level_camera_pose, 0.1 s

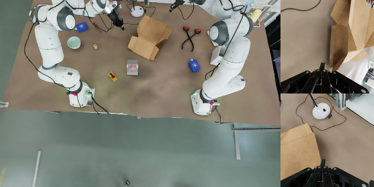R 270 990 1003, -38 92 13, 69 19 70, 0. L -149 1086 894, 56 76 -33, 70 -64 -32, 0. Camera 1201, 1 97 26, 100 -1 0
R567747501462592513569519570000 L463771473556576467570436468000

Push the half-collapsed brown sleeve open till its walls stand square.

R558752507456589515562518577000 L472777474561572466563431466000
